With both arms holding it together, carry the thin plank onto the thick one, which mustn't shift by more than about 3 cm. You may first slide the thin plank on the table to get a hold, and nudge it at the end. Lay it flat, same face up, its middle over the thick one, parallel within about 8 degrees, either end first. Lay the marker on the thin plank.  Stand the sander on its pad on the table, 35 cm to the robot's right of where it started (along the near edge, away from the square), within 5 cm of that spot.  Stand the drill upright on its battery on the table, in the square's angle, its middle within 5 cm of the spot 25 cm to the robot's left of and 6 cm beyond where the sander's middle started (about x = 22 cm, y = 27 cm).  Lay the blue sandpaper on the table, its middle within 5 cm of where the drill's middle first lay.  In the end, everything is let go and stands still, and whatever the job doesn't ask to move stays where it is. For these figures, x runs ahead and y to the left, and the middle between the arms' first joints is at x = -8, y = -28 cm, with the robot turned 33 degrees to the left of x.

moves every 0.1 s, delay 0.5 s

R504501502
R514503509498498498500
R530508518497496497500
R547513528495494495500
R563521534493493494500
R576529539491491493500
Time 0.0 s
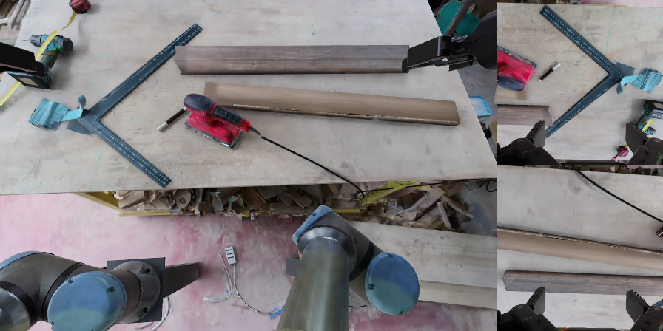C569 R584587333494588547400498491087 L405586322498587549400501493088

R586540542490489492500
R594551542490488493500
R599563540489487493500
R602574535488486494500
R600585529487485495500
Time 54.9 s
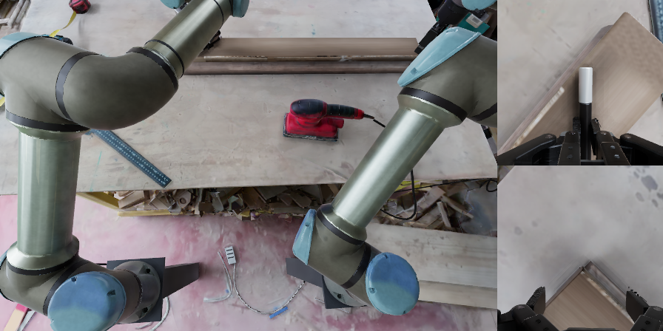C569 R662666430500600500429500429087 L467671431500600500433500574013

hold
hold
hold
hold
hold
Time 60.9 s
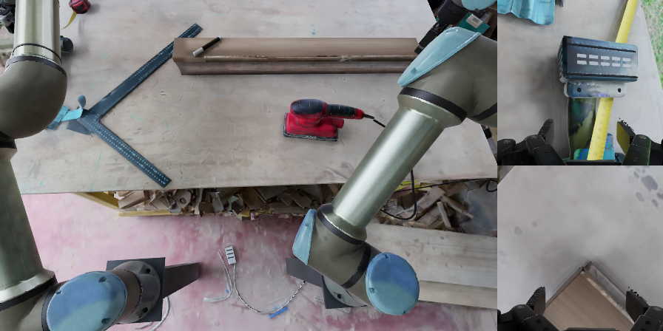C569 R662666430500600500429500429087 L318672421476596487404479516071

L496515498
L497512497
L498510497
L498507498
L498506499
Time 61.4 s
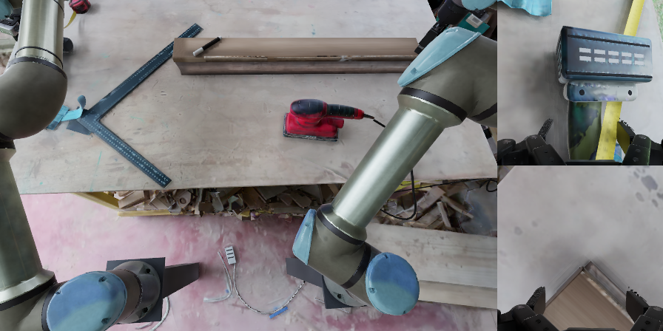C569 R662666430500600500429500429087 L316680420476596487404479516071

L499505499
L499504499
L499503499499501499460
L499503499499501499460
L500502499500500500460
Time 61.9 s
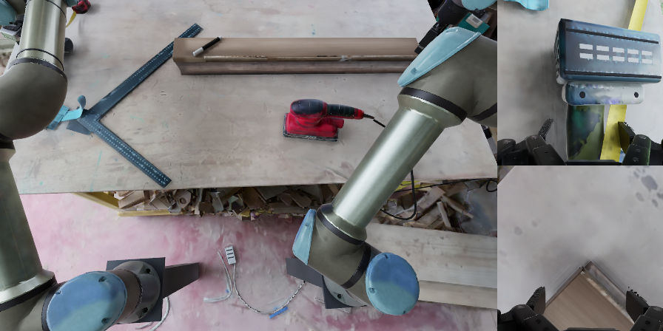C569 R662666430500600500429500429087 L316684420476596487404479516071

L500501499500500500460
L500501499500500500460
L500500500500500499460
L500501500500500500460
hold
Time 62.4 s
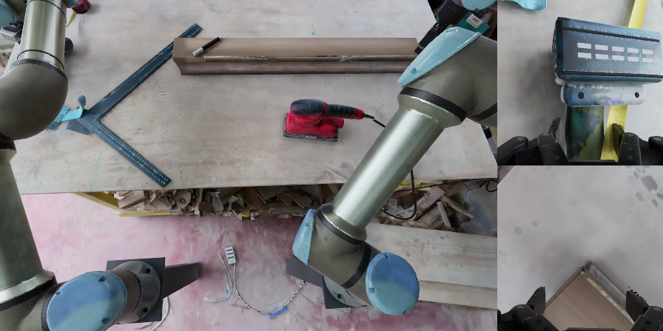C569 R662666430500600500429500429087 L315685420477596486404479517051

hold
hold
hold
L500497500
L500493500
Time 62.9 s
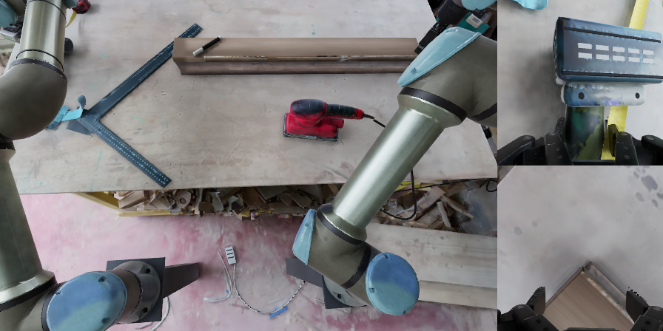C569 R662666430500600500429500429087 L315685420477596486404479517046

L506493499
L512494500
L517494500
L517494501
L517494500
L517493500
L514493501
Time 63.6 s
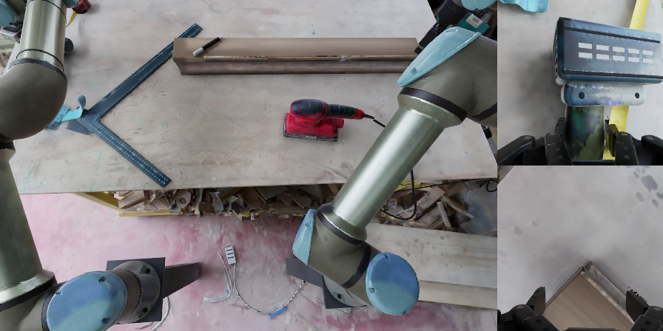C569 R662666430500600500429500429087 L316684419477596485404479517046

L513493501
L514493501
L517493500
L517493501
L516493501
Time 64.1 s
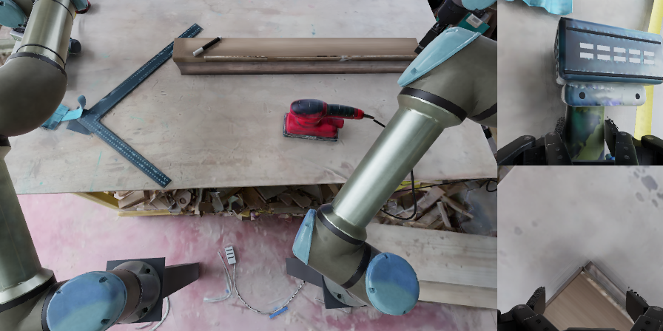C569 R662666430500600500429500429087 L324684418477596485404480517046

L516493501
L513493501
L514492501
L514492501
L517492501
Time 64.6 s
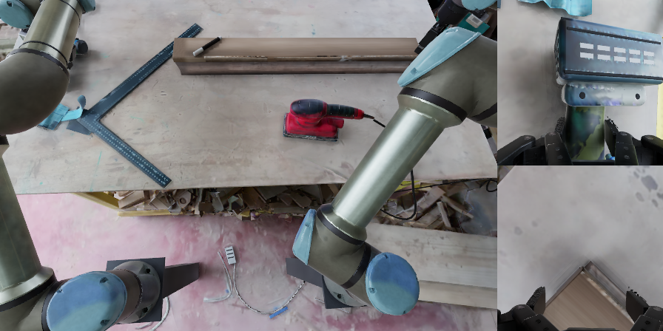C569 R662666430500600500429500429087 L331684417477596485404480517046

L516493501
L517493501
L516493501
L513493501
L513492501
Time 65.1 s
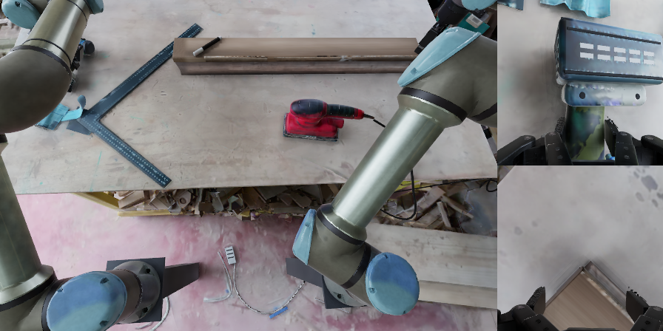C569 R662666430500600500429500429087 L338684416477596485404479517046

L513491501
L515489501
L514488501
L514486501
L514485501
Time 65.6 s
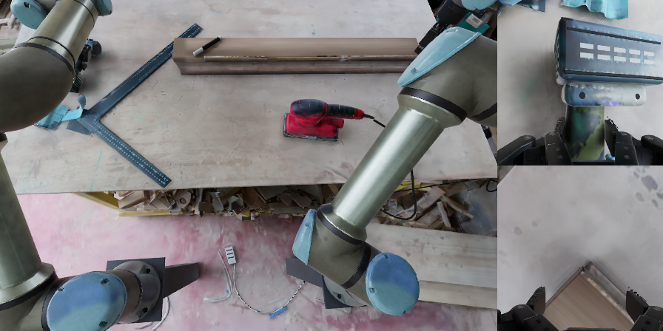C569 R662666430500600500429500429087 L344684416477596485404479517046

L512485501
L511485501
L510485501
L510483501
L508481501
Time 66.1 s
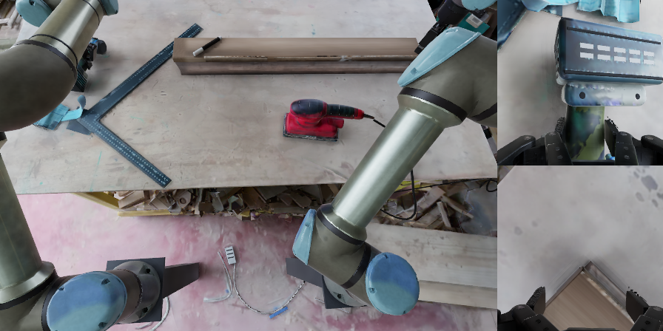C569 R662666430500600500429500429087 L350681415477596485404479517046

L506479501
L505478501
L505477502
L503482502
L502488503
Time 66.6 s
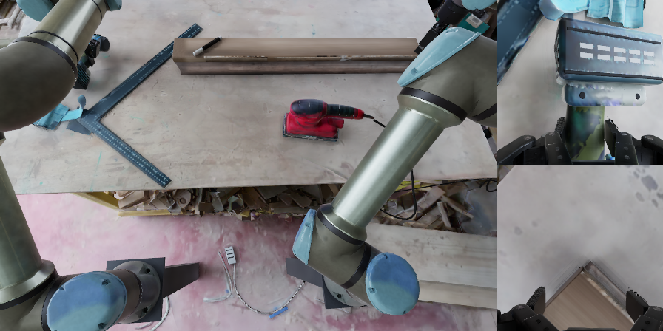C569 R662666430500600500429500429087 L355677415477596485404479517046

L500492502
L500493503
L500494502
L500494502
L500496501
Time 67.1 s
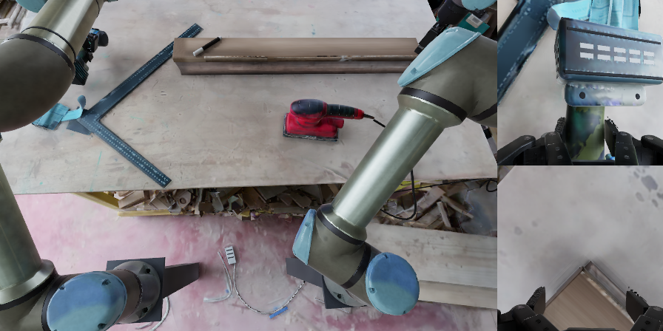C569 R662666430500600500429500429087 L357671415477596485404479517046

L500497501
hold
hold
hold
hold
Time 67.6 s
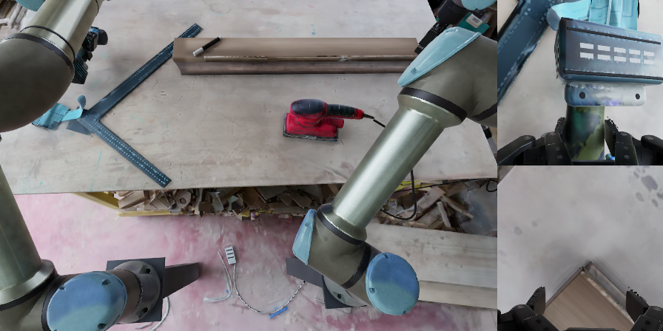C569 R662666430500600500429500429087 L357670415477596486404479517046

hold
L502498498499501499490
L506494491496505495490
L512488482493510490490
L517481472491515485490
L521475465490518482490
L525469460489520479490
L527467458490521477490
L528463459492520476490
L526463462494518476490
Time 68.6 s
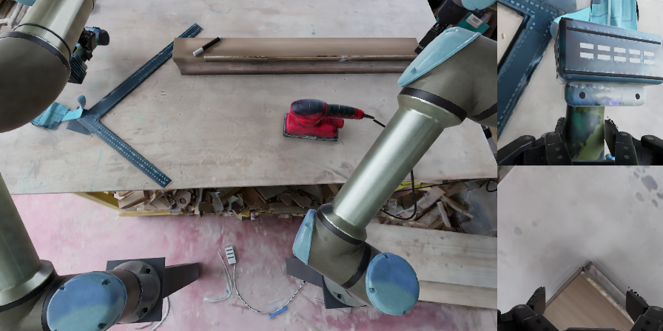C569 R662666430500600500429500429087 L360667411483597483404488526046

L523467467496515479490
L518473475498511483490
L512483483499507490490
L506493492499503495490
L501499498
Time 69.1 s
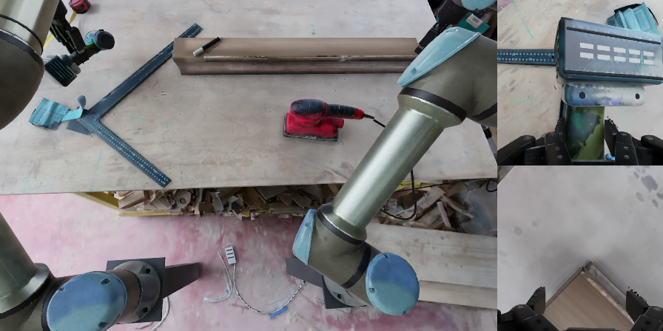C569 R662666430500600500429500429087 L373650392512594469422528555046

L501501499
L500502499
L500502499
L500502499
L500502499
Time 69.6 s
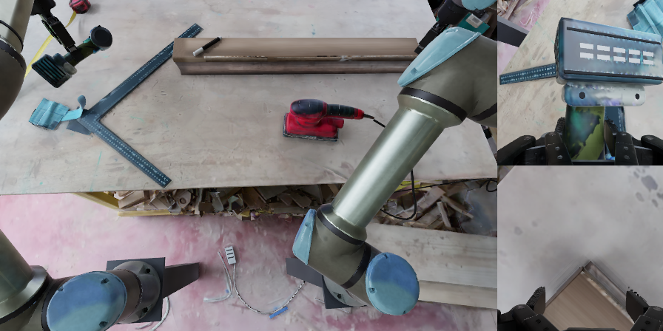C569 R662666430500600500429500429087 L378642385523591465433541563045

L500502499
hold
L501502499
L504504496499502497490
L508507493499504493490
L513509488500507489490
L516513484500509485490
L520514481501510482490
L523512480502511479490
L526514477503511477490
L528512476505511475490
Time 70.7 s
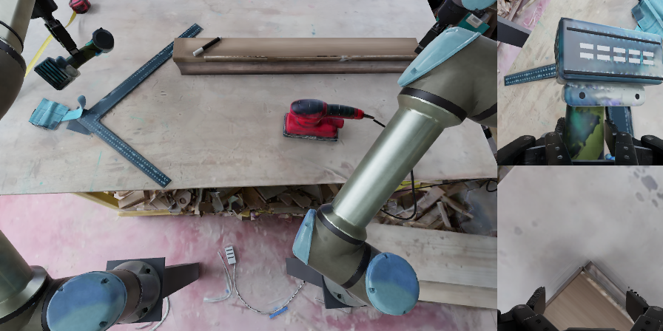C569 R662666430500600500429500429087 L381645383528589463439546565045

L529511475507510473490
L529509475509509472490
L529508477511508472490
L528507477512506472490
L528505479514504472490
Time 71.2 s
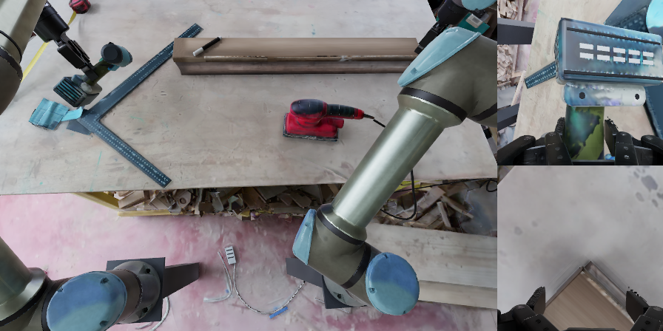C569 R662666430500600500429500429087 L390651374547578460466558574045

L525503481515501473490
L524502484516499475490
L521502486517498478490
L518501487517497480490
L515500489517496482490
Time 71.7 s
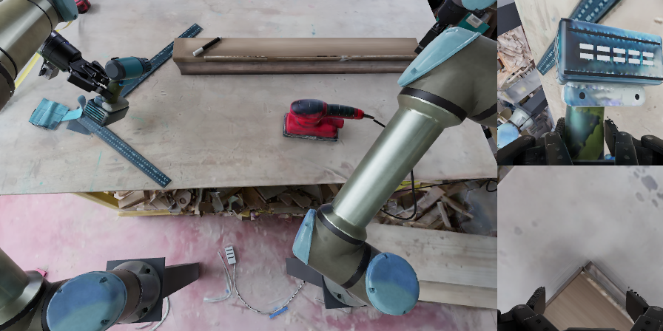C569 R662666430500600500429500429087 L403656363572558463501553585045

L512500491515494484490
L511500493514494487490
L508500495512494490490
L506499496510495493490
L504499497508496495490
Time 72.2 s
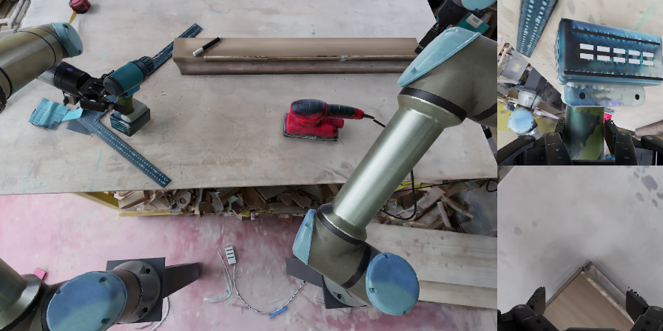C569 R662666430500600500429500429087 L413658356590536476515526595045

L502499499505498497490
L501499500503499498490
hold
hold
hold
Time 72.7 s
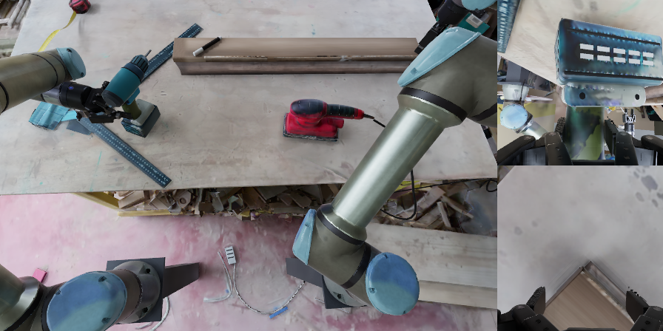C569 R662666430500600500429500429087 L417659353597522490509505599045

hold
L500506500
L500512500
L500517500
L500511500
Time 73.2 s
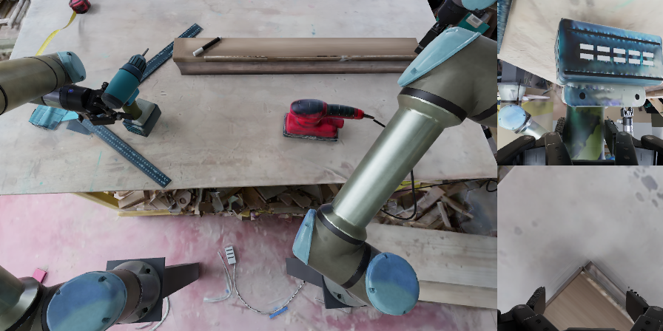C569 R662666430500600500429500429087 L418659353598520492508501600045

L500507500
L500504500
L500506500
L500506500
L500504500
hold
L500501500500500500529
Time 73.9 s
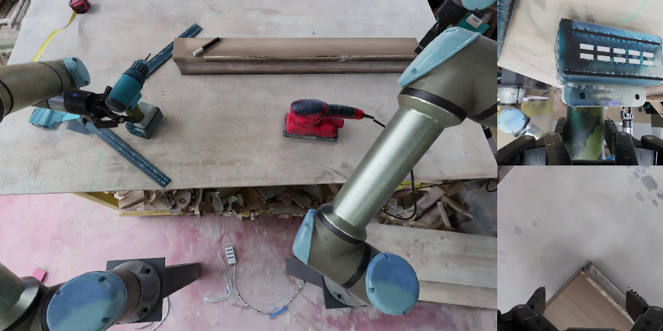C569 R662666430500600500429500429087 L418664353598520492508501600045

L500501500500500500529
L500501500500500500529
L500501499499500500524
L500500499500500500510
hold
